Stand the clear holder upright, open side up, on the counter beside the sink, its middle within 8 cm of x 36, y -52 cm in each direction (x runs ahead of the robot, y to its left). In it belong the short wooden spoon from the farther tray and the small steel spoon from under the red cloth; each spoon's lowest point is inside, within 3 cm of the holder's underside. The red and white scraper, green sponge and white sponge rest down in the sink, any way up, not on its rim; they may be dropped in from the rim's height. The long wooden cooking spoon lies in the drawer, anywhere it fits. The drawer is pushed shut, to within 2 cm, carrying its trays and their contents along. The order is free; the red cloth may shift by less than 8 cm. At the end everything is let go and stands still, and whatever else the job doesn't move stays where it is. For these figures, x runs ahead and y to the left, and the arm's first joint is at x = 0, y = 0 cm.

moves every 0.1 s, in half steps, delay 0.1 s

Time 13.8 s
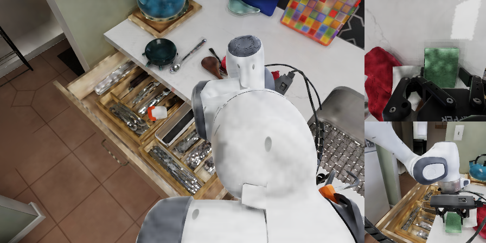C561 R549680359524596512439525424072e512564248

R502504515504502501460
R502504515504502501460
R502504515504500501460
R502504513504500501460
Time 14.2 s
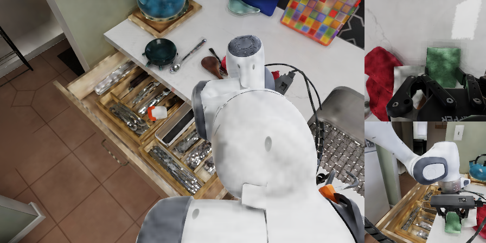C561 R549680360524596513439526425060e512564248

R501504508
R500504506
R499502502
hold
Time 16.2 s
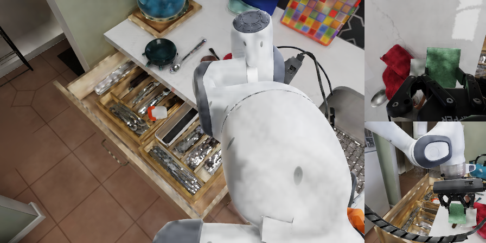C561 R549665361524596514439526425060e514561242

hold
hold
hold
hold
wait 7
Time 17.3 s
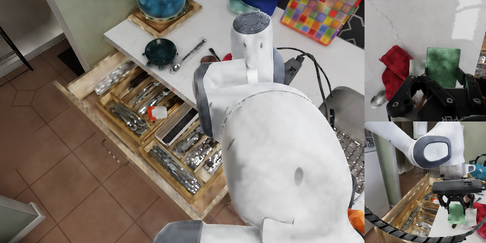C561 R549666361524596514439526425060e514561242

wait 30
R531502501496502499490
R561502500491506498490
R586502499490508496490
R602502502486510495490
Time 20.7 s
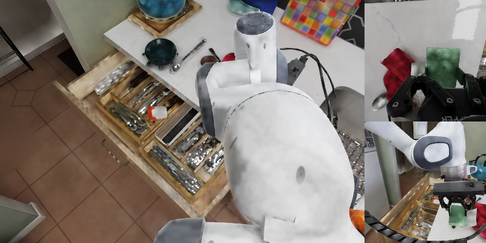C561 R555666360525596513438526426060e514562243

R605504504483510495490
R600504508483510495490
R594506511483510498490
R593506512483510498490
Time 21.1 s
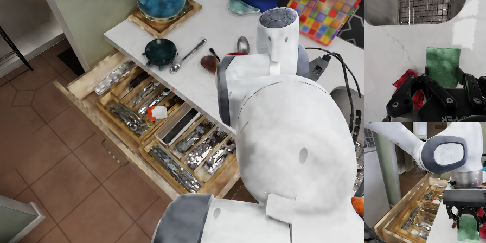C561 R571666359530595506435525428060e515564248

R593506512484510500490
R594506514484510500490
R594506514484512500490
R593506512484512500490
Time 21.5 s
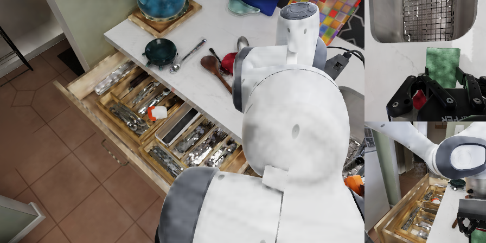C561 R586666358533595498431522431060e517569255

R593508515484510500490
R593508515483510501490
R593508515483510501490
R593514512483510501490
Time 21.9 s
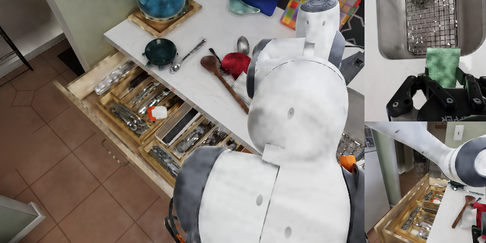C561 R601666357535593489428519434060e520574263

R591520511484510500490
R588524508484510500490
R579536500484512500490
R566542494486510501490
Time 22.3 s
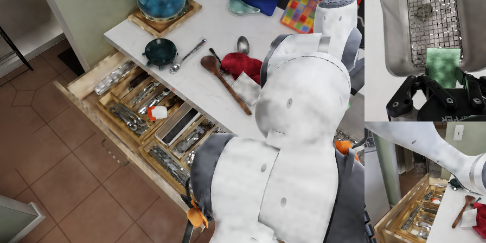C561 R615669356537591481425517437060e525582271

R552546492487508502490
R538542493489508504490
R525532498493506505490
R517524499495504506490
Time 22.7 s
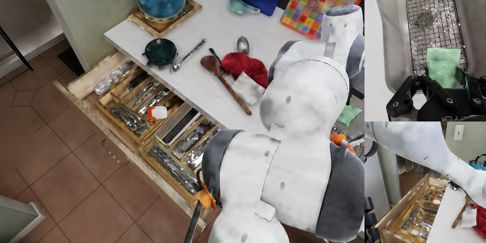C561 R623674353538589474423516439060e528587275

R510520501496504507490
R506518500496504507490
R504518498498504506490
R503518500498504506490
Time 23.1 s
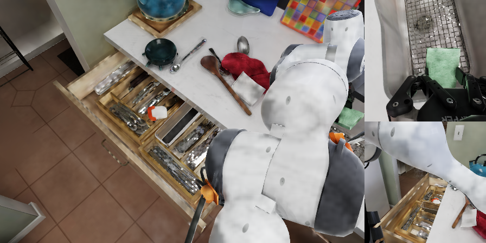C561 R626677351539588472422515439060e530590277

R503518500498504506490
R503520500498504506490
R502516501498504506490
R499512504499504507529
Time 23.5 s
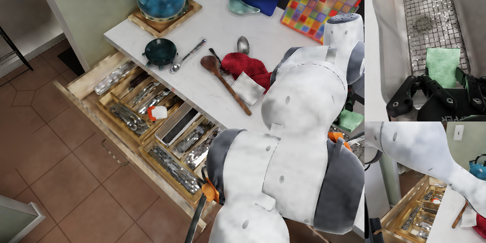C561 R627679350539587470421514440060e530591277

R496508507500502506529
R495504509500502506529
R492504509502502507522
R493504508502502507513
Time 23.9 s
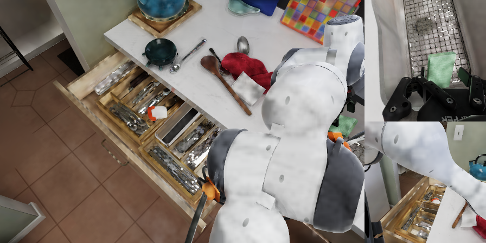C561 R627680350538587470421514440083e531592278

R495504506500502506505
R496504505
R499504504
R500504503
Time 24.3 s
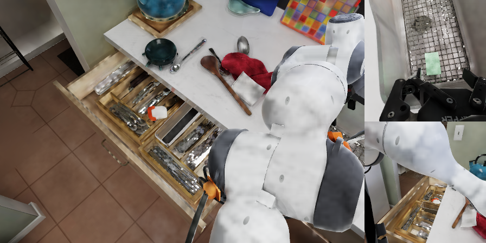C561 R627680351536588470420513441088e531593278

hold
hold
hold
hold
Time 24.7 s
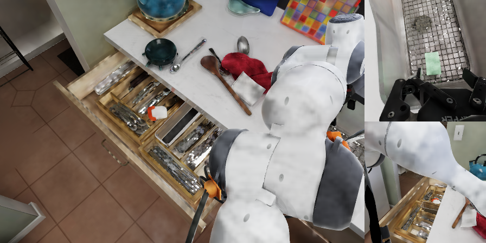C561 R627680351536588470420512441088e531593278

R496498499
hold
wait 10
R474472520503500505500
R449444543506498511500
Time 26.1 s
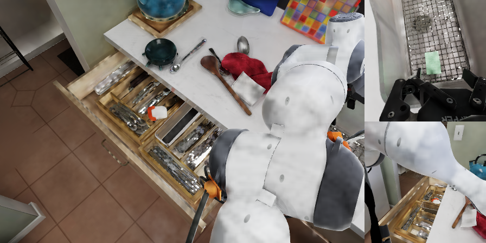C561 R626680351536588470420512441088e531592278

R425420565512496516500
R412408580515496519500
R411422574514496518495
R416444565512496516495
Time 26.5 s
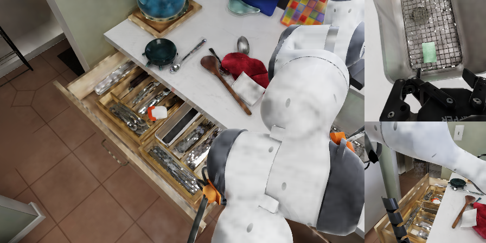C561 R614667360529593476420509440087e530590276

R424464556509496514500
R424484550508496512494
R421492548509498511494
R415498545509498511495
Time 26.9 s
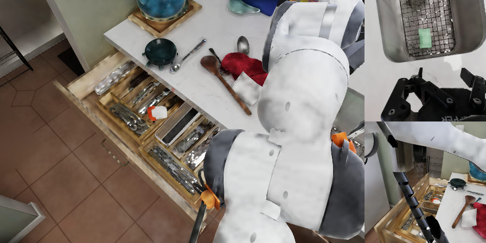C561 R602662368522596482421506438077e529588275

R409498543509500511494
R405498542509500511494
R405498539508502509495
R405500536506502511494
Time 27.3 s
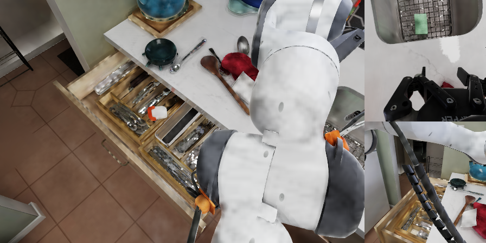C561 R590661374518597486423505437071e526587275

R406502535508502512494
R407504533508502512495
R409504534509502511494
R407504533509502511494
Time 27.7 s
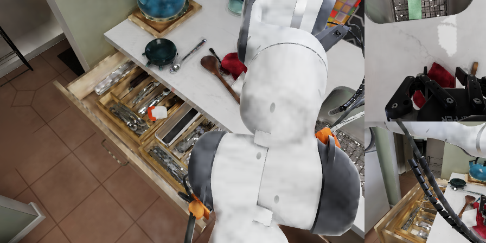C561 R574659380511599491423503436063e523585274

R407504533509502511500
R412506534509502511494
R423506531508502509494
R435508528508504507500
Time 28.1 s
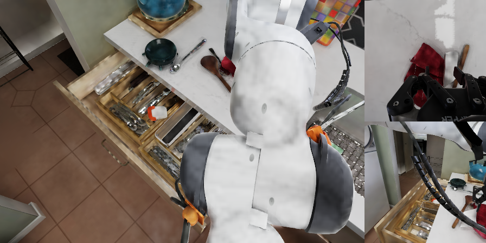C561 R562658384506600494424501435055e521585274

R449510525506504505500
R460510524507504504500
R472512520506504502500
R477512520506504502500
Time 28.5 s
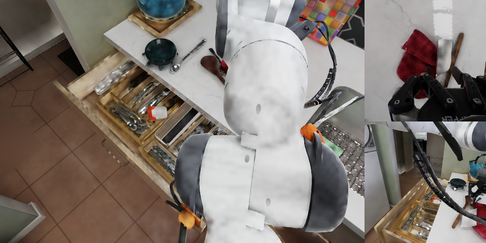C561 R553658387502600497425499434052e519584274

R480512517506504502500
R481512518504504501500
R481512518504504501500
R480510517504504501500
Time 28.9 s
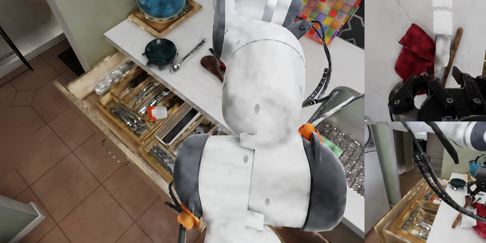C561 R551658388500600497425499434052e519584274

R481510518504504501500
R487510518506504500500
R492510515504506498500
R497512513504506498500
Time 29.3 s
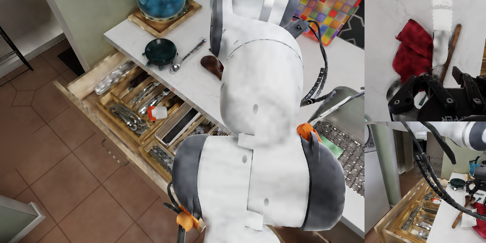C561 R548657389499600498425498434052e519584274

R498512511504506498500
R498512511
R499514510
R499514507
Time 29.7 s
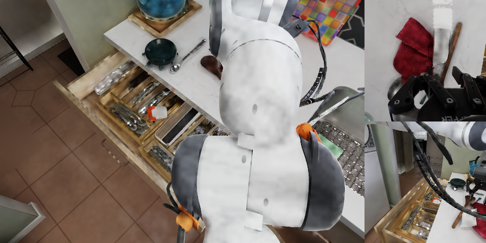C561 R548658390499600500424499435052e518584274

R502512504
R503508503
R504504501
R504502501
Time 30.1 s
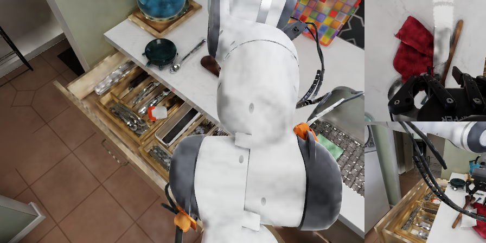C561 R548659390500600500423500436052e518584274

hold
hold
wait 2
R497530503
R496560505500504500500
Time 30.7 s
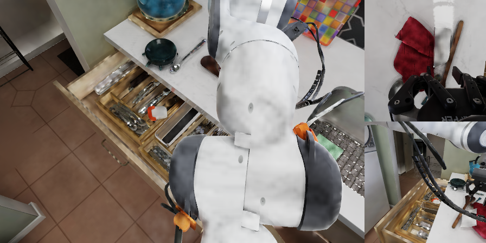C561 R548659390500600500423500436052e517584274

R496578505
R497576503
R497564500
R497538500
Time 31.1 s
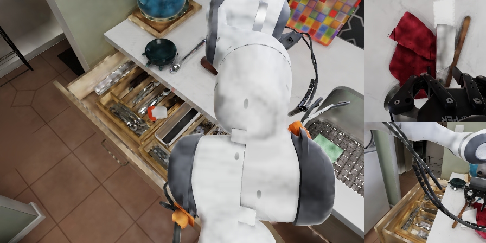C561 R548671391500600500422500437052e517586275

R496518499
R496504499499502502460
R496498499500502503460
R496496499500500503460
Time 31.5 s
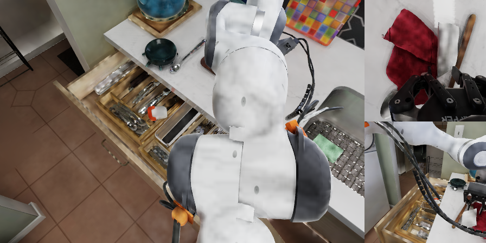C561 R548673391501600500422500438045e517587276

R496496499499500502460
R498496499500500500469
R500498497500500500476
R501506496497500500481
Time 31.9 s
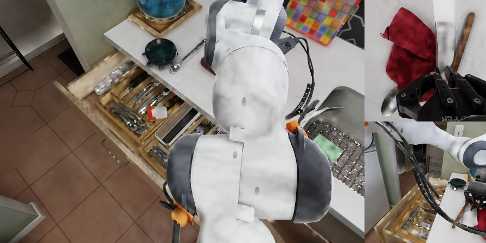C561 R547672391500600501422500438017e517586276

R501508496497500500484
R501508496497500500485
R501508496497500500485
R501508496497500500485
R501508496
R501508496
R501508496
R501508496
R504464493
R508420491
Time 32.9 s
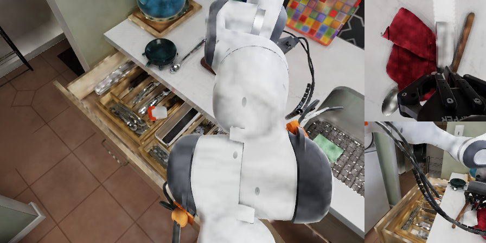C561 R547672391500600501422500438015e517586275

R528388471
R551366457498500499488
R562378448500500497491
R560394444500498497492
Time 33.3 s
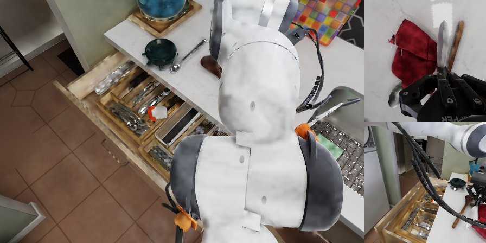C561 R552658387499600500421499439008e518583272

R540430458500496497492
R521462470498494499492
R507484480498494499492
R502492486497494497492
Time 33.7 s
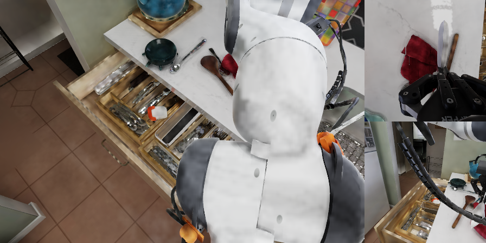C561 R556650384499600501420500440008e520579269

R502492489497494497492
R502488491500494497492
R501486493
R501488493
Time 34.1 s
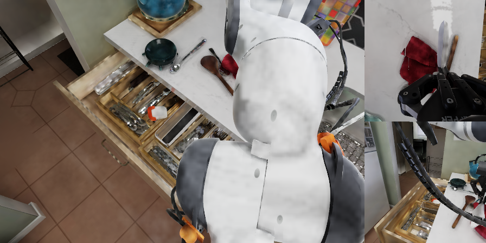C561 R557650383500600500421500438008e520579268

R498490493
R497496495
R498500496
hold
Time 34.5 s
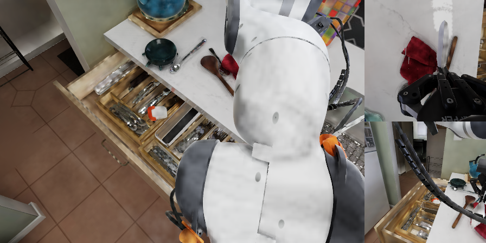C561 R556649382500600500422500438008e520578267

hold
hold
R503500503
R503500503
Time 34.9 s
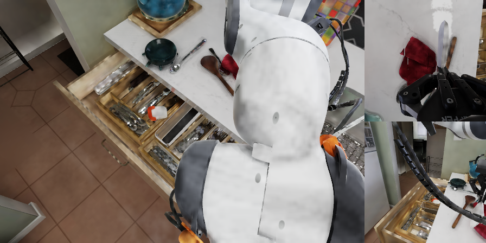C561 R556649381500600500422500438008e520578267

R502500504
R502500504
R502500504
R502500504
R525504487497500495493
R547508467492502491493
R566512452489502488493
R574516440488502487493
R575516435488502487493
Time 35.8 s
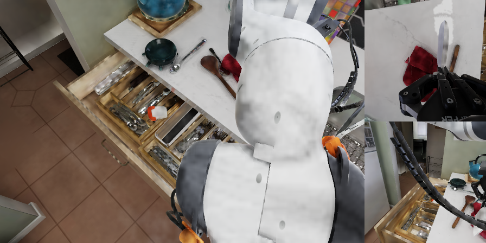C561 R564650378505600496421502438008e520577267

R574514434488502487493
R571512434489502488493
R572512436489502488493
R571512437491502486493
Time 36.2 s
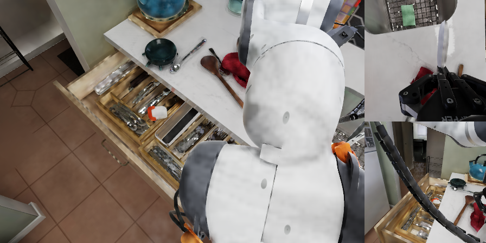C561 R577653367513598488420503440008e521576265

R572516438491502486493
R572520438491500486493
R571522440491500486493
R570530442491500486493
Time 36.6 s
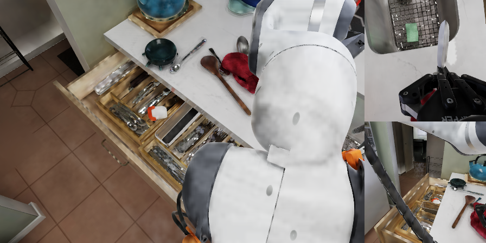C561 R587655359520596482420506440008e522575263

R568536443491502486493
R564540445491502486493
R558546449491502486493
R548548457493502486493
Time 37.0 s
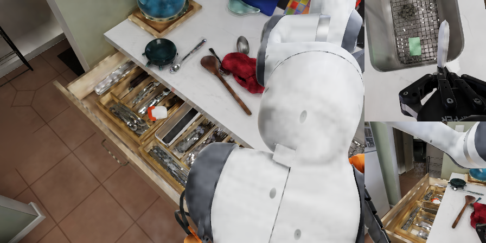C561 R599660349528593475420508440008e523574263

R540546466495502488493
R534540474498504490493
R527532481498504490493
R522524487499504492493
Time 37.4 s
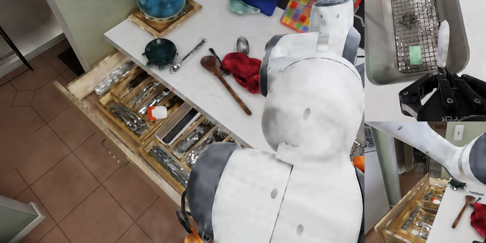C561 R604666344532591472421509439007e523574262

R519522493500504494493
R517520496500504494493
R518520497501506493493
R518520497501506493493
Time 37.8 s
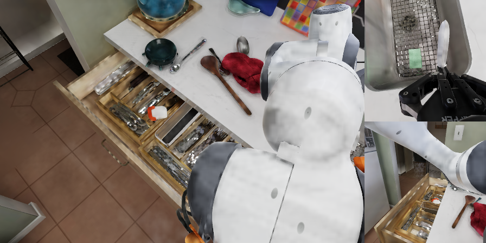C561 R606668341533590470421509439007e523574263

R518522497501504493493
R518520497501504493493
R516516500500504494523
R513510503501504496523
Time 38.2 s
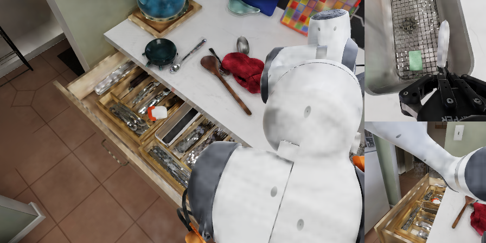C561 R607670340535589470421510439008e523574263

R510508506501504496522
R509506508501504496513
R509506508501504496505
R509506508501504496500
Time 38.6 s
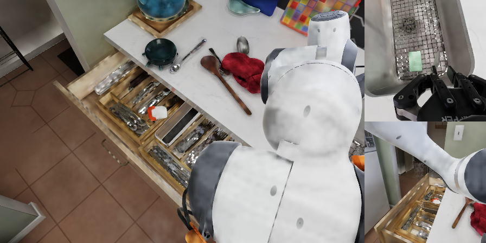C561 R607671340535589469421510439030e523574263

R509504508
R506502508
R506500508
R505498507
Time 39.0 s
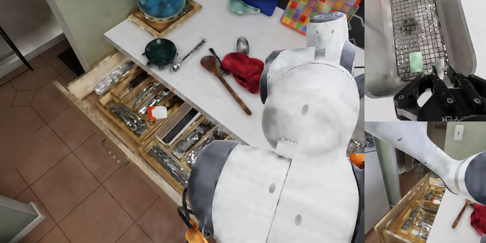C561 R608672340536588469420511440030e523575264

R505498504
hold
hold
hold
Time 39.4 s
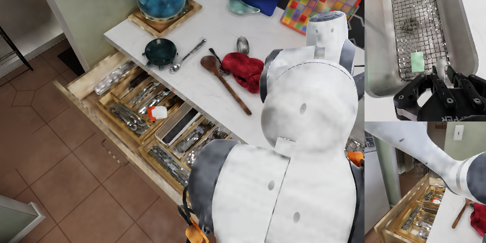C561 R608671341536588469420512441030e523576264

hold
R496500499
R496500499
R496500499
R496500499
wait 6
R469500502506508500506
R438502507511514499506
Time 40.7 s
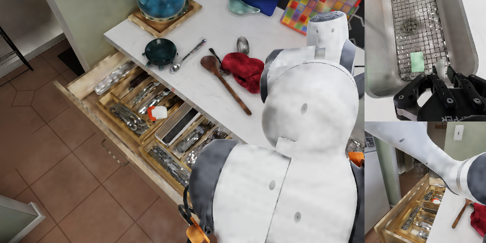C561 R608672341536588469420512441031e523575264

R413502509517520499500
R393504507518522500505
R383504504520524502505
R382506501521526503500
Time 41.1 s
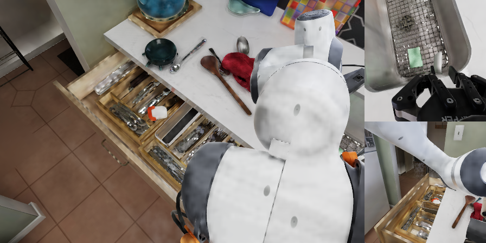C561 R597672344535589472415517449041e521574262

R384508499524526503505
R385510498524526503505
R387510499524526503500
R385512501526526504506
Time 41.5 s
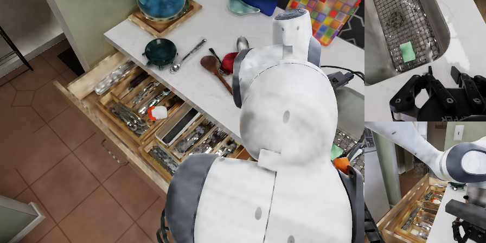C561 R582672346533591475411522461046e517570258

R385512501526526504506
R388514500524526505500
R388514500524526505505
R388514500524528505505
